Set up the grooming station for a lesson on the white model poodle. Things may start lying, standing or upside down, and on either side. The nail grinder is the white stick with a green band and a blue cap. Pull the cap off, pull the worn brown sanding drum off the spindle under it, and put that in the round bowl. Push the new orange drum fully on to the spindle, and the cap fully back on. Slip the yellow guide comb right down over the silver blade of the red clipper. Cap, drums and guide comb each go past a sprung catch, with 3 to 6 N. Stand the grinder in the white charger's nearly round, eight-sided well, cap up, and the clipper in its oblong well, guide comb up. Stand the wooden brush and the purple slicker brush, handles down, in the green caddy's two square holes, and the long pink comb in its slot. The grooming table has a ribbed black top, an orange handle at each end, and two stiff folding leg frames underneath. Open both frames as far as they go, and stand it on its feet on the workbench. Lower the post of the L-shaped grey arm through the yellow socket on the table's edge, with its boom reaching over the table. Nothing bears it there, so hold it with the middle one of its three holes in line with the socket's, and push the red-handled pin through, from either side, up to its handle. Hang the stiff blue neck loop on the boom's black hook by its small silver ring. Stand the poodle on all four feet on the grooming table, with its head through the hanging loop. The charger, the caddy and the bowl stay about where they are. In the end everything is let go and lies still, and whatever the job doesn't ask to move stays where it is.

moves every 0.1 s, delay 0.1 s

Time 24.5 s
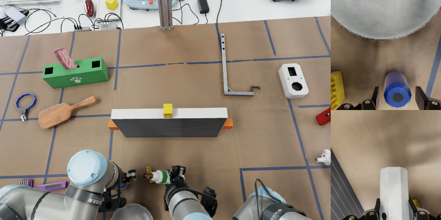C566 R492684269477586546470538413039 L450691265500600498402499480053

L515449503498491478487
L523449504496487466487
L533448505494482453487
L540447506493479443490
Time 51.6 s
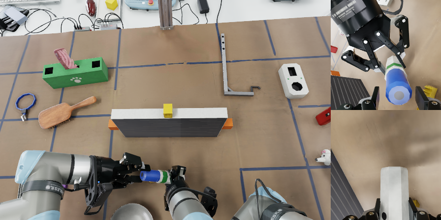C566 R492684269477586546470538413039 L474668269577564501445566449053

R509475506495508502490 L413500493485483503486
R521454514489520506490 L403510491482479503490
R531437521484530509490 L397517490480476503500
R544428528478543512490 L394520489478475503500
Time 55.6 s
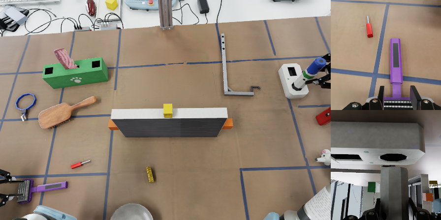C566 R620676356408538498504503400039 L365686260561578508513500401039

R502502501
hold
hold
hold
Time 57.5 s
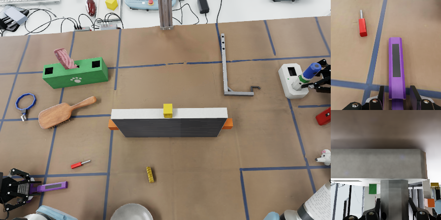C566 R621684357407536498503502400039 L374698261561579508513500401033

R500502500 L501500500500500500473
L501500500500500500476
L501500500500500500476
L501500500500500500476
hold
R500500500500500500517 L501488502
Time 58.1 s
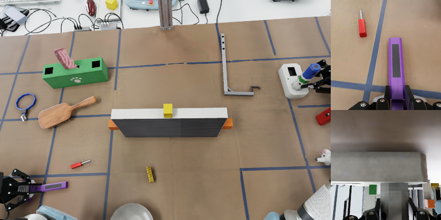C566 R621685357407536498503502400039 L374698261561579508513500401024

R500500499500500500517 L502476504
R512495500500500500517 L509467525504504504490
R525490500500500500517 L515463547507507509490
R541486491500499499515 L523461567511512514490
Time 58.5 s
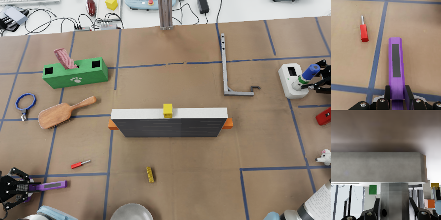C566 R621685357407536498503502400049 L375694263561579508512501401024

R553484483 L528461581514515518490
R561488461500496499500 L531460589517518521490
R565492442499494499500 L533459593519521523490
R563497425499492499500 L534458595521523526490
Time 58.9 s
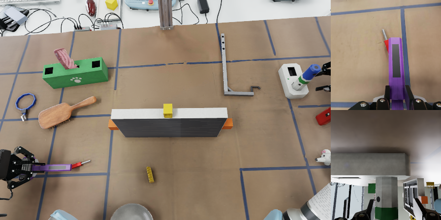C566 R635681351407537497504502400058 L382684283548587510497513401024

R561501414499490499500 L534458596522524527490
R548504419499491499500 L535457596524526529490
R536505427499492499500 L535457596524527531490
R522504448499494499500 L535456597526528532490
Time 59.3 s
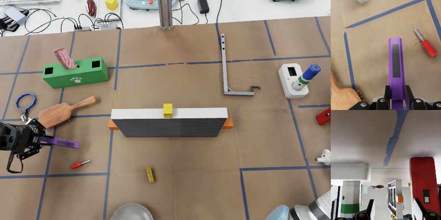C566 R647682334408537490511501401058 L389676302533593517475526407024

R513502467500496499500 L535457597526529533490
R506500482 L535458598527530534490
R503499491 L535458598527531534490
R502498496 L536460598528532535490
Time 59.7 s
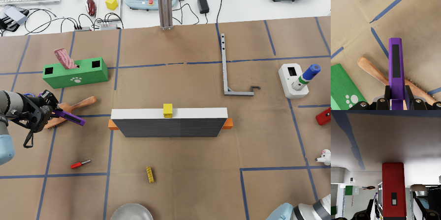C566 R651683324408537486515500401058 L396666325512594531446533423024

R501498498 L536461598529532536490
L537464599529533537490
L537466600530533537490
L537473599529532537490
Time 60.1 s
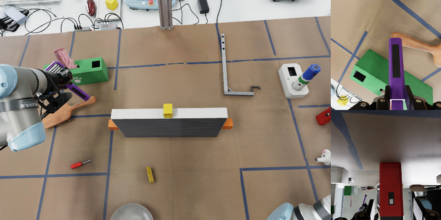C566 R651683323408538486515500401058 L404657349496586552419528449024

L537479597529532536490
L532489583524526531490
L527497570520522525490
L519501548513514517490
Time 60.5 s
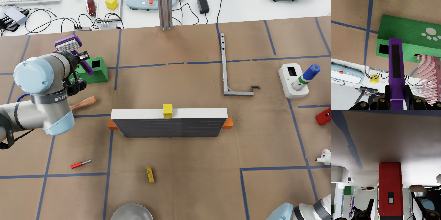C566 R651683323408538486515500401058 L413651372490569572403510477024

L512503530508509511490
L506502517504505506490
L503502508502502503490
L501501504
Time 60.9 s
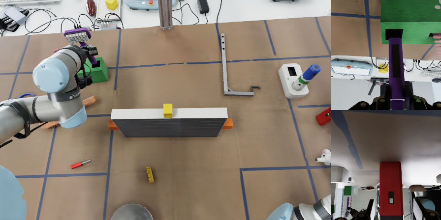C566 R651683323408538486515500401058 L416652381490561578401500487024

L500501502
hold
hold
hold
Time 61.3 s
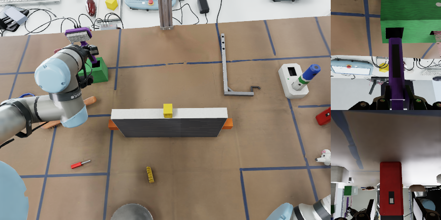C566 R651683324408538486515500401058 L417652382489561579401499487024

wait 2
R488505499 L500505500
R477509498 L500510500
R468513497499501500500 L500513500
R463513496 L500514499
R464513496 L500519499
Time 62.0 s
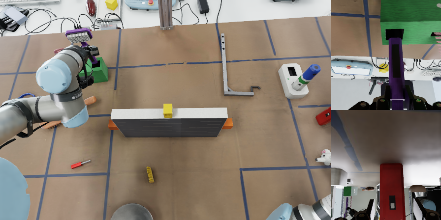C566 R646685323408537486515500401058 L417654382489561579401499487024

R466512496 L500523499
R475508497 L500532499
R483505498 L500540499
R491501498500500500460 L500545499
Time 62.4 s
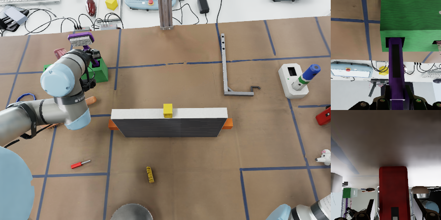C566 R639688322408537486514499401058 L417658382489561579401499487024

R495498499500500500460 L500548499
R498497499500500500460 L500543499
R500497500 L500537499
R501498500500500500460 L500526499
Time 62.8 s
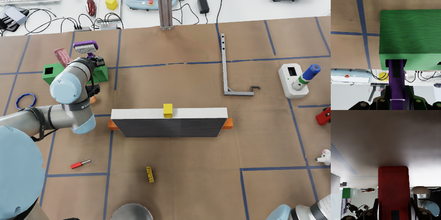C566 R637688322408537486514499401043 L417669382489561579401499487024

R502498500500500500460 L500516499
R502499500500500500460 L500509499
R502499500 L500505499
R502499501 L500503499
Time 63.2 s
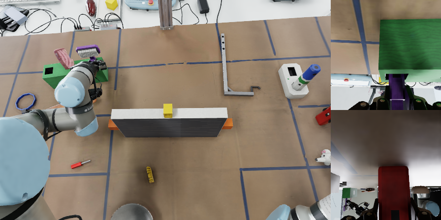C566 R637688322408537486514499401043 L417674382489561579401499487024

R502500500
hold
hold
hold
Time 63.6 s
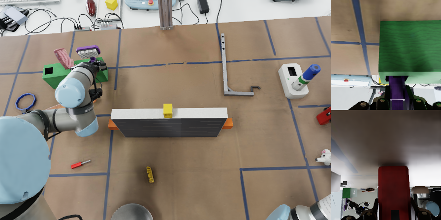C566 R638687322408538486514499401043 L417674382489561579401499487024

hold
hold
R499494500 L499499500500501499518
R499487500 L500499500500501499518
R499482500 L501491490500501499518
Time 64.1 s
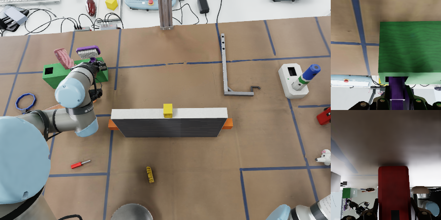C566 R638687322408537486514499401043 L416675381490561579401499487024

R500477500 L502483480500500500518
R500480501 L503473463
R500485501 L504466449500500500488
R500490501 L505468429498499500488
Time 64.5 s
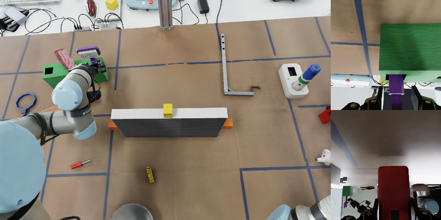C566 R637683322408537486514499401043 L417672377490561579401500488042

R500494501 L505471413497499499488
R500496501 L508478402495498499490
L511484394494497499500
L517491391493497499500
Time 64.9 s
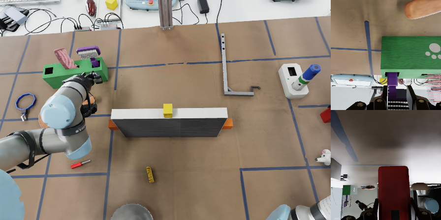C566 R638681322408537486514499401043 L419664355490564576401500487030

L522496390492497499500
L528501390492497499500
R500502500 L532506391491496498500
R500502500 L537510393490496498500
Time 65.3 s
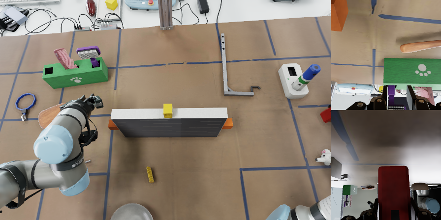C566 R637681322408537486514499401043 L423664332489568572401501485030

L541514395490496498500
L546518397489496498500
L550521400489496498500
L555524404489496498500
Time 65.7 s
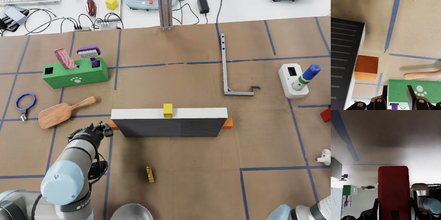C566 R638681322408538486514499401043 L434667307488574566402501481030

L559526407489495498500
L565529414489495499500
L569531419489495499500
L575534429490496499500
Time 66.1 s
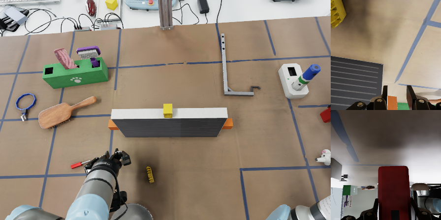C566 R638682322408538486514499401043 L448673285488581558403501477030

L581535439491496499500
L574532454493497499500
L567528467494498499500
L547520480497499500500
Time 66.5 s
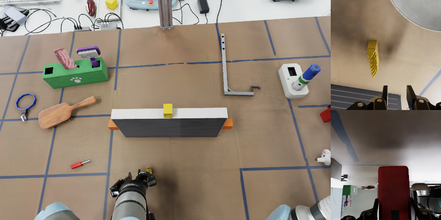C566 R638682322408537486514499401043 L466682270487585550403501474030

L530513489
L517507495
L508503498
L504501499
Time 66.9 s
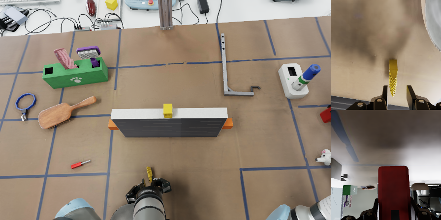C566 R637682322408537486514499401043 L475685266487587548404500474030

L502500500
hold
hold
hold
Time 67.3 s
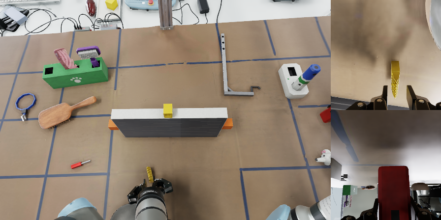C566 R637682322408537486514499401043 L476686266487586549404500474030

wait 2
L498511506
L496523512
L495532516
L494537518
L494536518
L494534517
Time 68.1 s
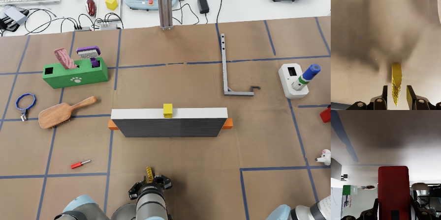C566 R637682322408537486514499401043 L475692270487586549404500474030

L496525513
L497517508
L498509504500500500470
L499503502500500500470
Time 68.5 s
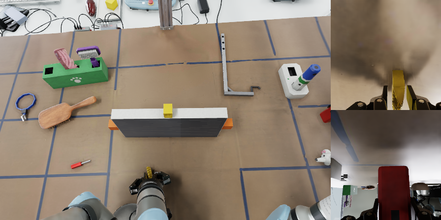C566 R637682322408537486514499401043 L474698273487586549404500474030

L499500501500500500470
hold
L500500500499500500483
L500500500499500500485
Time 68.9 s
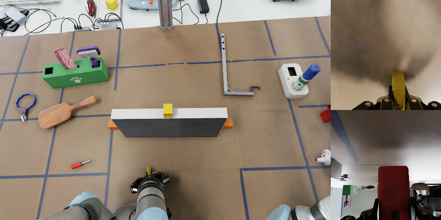C566 R637681322408537486514499401043 L474699273487586549404500474015

L500500500499500500485
L500500500500500499485
hold
hold
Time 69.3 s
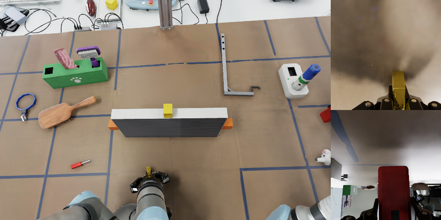C566 R637682322408537486514499401043 L474699274487587548404500474015

hold
hold
hold
hold
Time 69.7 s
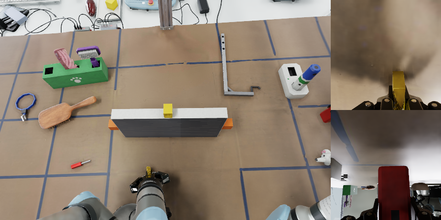C566 R637682322408537486514499401043 L474699274487586549404501474015

hold
R490490501501497498490 L501487501
R480481503502495495490 L502473502
R458468507504488489490 L514453514501497497490
R440459510506483483490 L527435526503494493490
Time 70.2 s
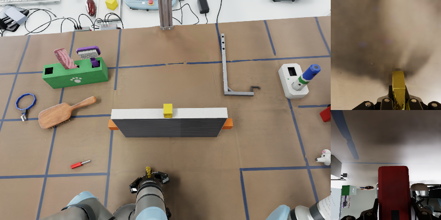C566 R635679323410540484517500401043 L474696274487587548404500474015

R423457513508477478490 L538423536505489488490
R411457515510474474490 L546414542507486484490
R403462516510471472490 L550409544509482481490
R399466517511470471490 L551406545510480478490
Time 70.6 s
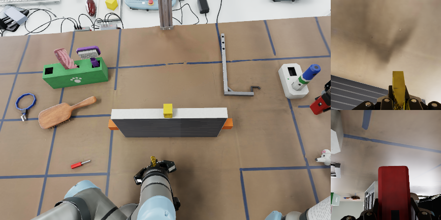C566 R619670325421555473533501406043 L482681281490586550406509466015

R397471518511470471490 L553405545511478476490
R395474519511470471490 L553405546511476474490
R394477519511471471490 L555407548512475471490
R393480519511471472490 L556409550513473470490
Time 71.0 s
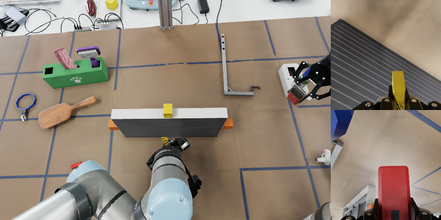C566 R595662330445574462556499417043 L494659292497582557417530452015

R393482520511473473490 L559415555514471467490
R392483520510474474490 L561421560514469466490
R393484521510476476490 L562443568514469466490
R394486521509478478490 L563462574514470467490
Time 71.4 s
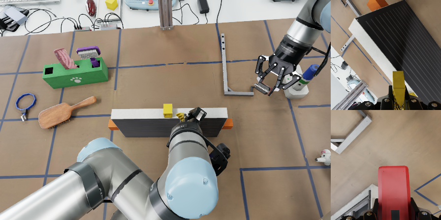C566 R569658334473587459572490432043 L508639305503575566441555440015

R407489518507483483490 L553485568511476473490
R421492515505487487490 L544503560509482480490
R445495511503491492490 L529508542506488487490
R465498507502495495490 L518508526503493492490
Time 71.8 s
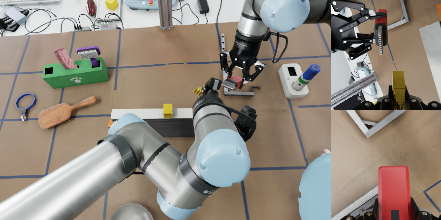C566 R547655339493592462580482443043 L521633322505568574470571437015

R481500503501497497490 L509505514502496496490
R490501502 L504502507
R495501501 L502500504
R498501501 L501499502
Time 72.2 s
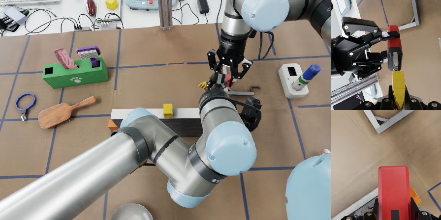C566 R540654340497593463581481445043 L524635326505566575476574437015

hold
hold
hold
hold
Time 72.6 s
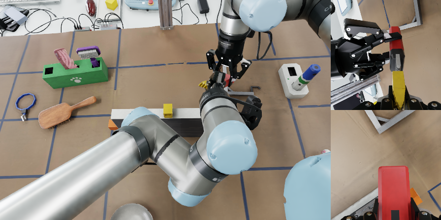C566 R540654340498593463581480445043 L524635327505565576476574437015

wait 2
L501503500500501499490
L502506501501501498490
L503508503
L504509504
L504510505
L505509506
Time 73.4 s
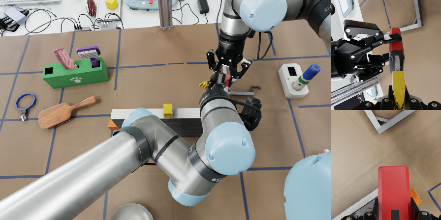C566 R540654340498593463581480445043 L525636327506565576477575438015

L506509507
L506509508
L506508508
L506508507
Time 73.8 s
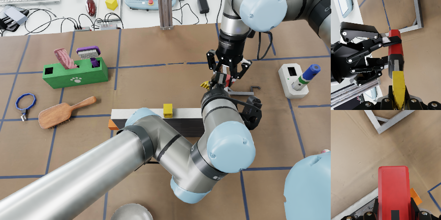C566 R540654340498593463581480445043 L527638329506565576477575438015

L505507506
L505506506
L504505505
L503505504
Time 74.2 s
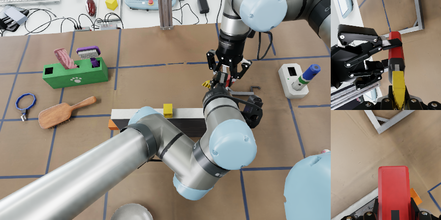C566 R540654340498593463581480445043 L528639330506565576477575438015

L503505504
L503504504
L503504504
L503504503
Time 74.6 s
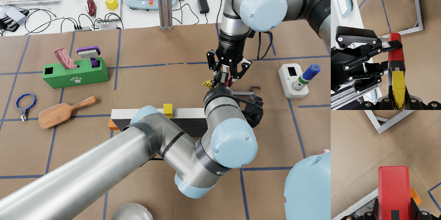C566 R540654340498593463581480445043 L529640331506565576477575438015

L502504503
L502504503
L503505503
R499500498 L500500500
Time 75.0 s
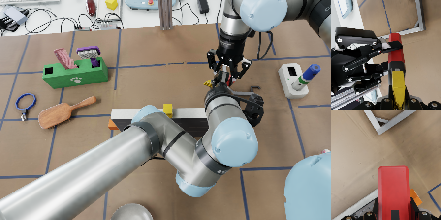C566 R540654341498593464581480445043 L529641332506564576477575438015

R498500498 L500500500
R498500498 L499500499
R498500498 L499499498
R498500498 L498498498
R498500498 L499498498
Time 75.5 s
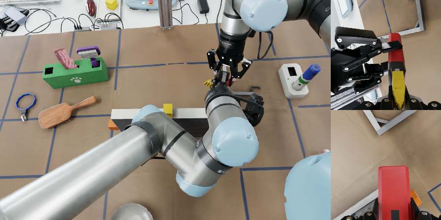C566 R541654341498593464581480445043 L529641332506564576477575438015

R498500498 L499499498
L499499499
hold
L500499499500500500540
L500499499500500500540
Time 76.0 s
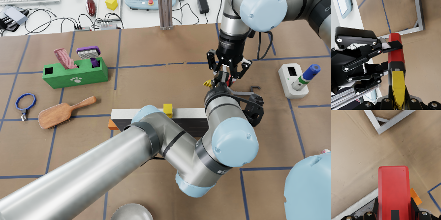C566 R540654340498593463581480445043 L529641331506565576477575438015

L499490489500500500540
L498482479500500500540
L490470473499499498529
L482461469498499497513
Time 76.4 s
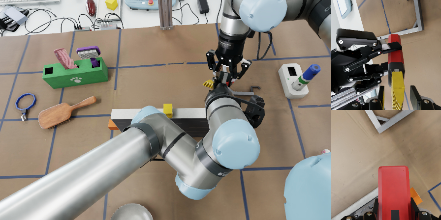C566 R540654340498593463581480445043 L529639329506565576477575438047

R510490504499503502490 L457461478495497494500
R519479507498505505490 L435464487491496491500
R541467515497511510490 L414475496488494488500
R560458522496515514490 L401485502486493487500
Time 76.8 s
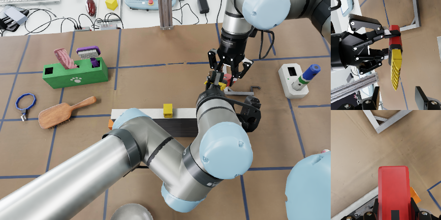C566 R542653340496592462581481444043 L520631324507567573481573435053

R578458527495519518490 L394496504485493485500
R590461531494522520490 L391504505484493485500
R598470534493524522490 L391512505484493485500
R603478535493526524490 L391517505484492484500
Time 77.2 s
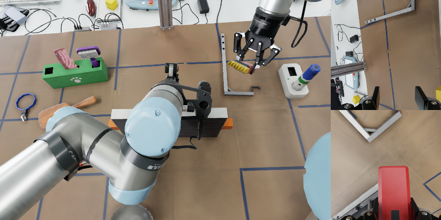C566 R558643346478589460574489434043 L496629325511575565493566425053

R606486536493527525490 L392522506484492484500
R607493537493528525490 L393525506484492484500
R608502538492529526490 L394529506484492484500
R607510539492529527490 L395531506484492485500
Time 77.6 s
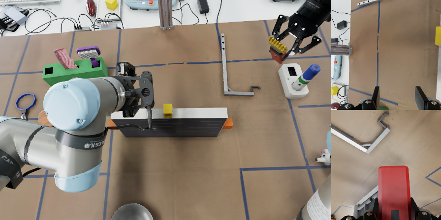C566 R583638355452579463559497419043 L470634327518582555506555417053

R605522539492530528490 L396534507484492485500
R602532539492531529490 L397537507484492485500
R591550538491532529490 L398540508485493484500
R580564537491532529490 L399543509485493484500
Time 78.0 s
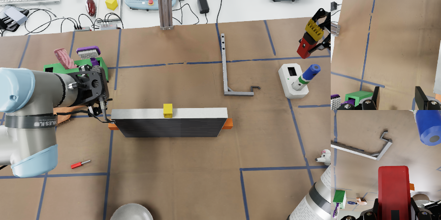C566 R607642365428563472537502407043 L445642329524586545517542411053

R554581531492529526490 L400549509484493484500
R530592525493526523490 L402552510484492484500
R509586517495520517490 L404555512485492485500
R494577511496515513490 L407559513485492485500
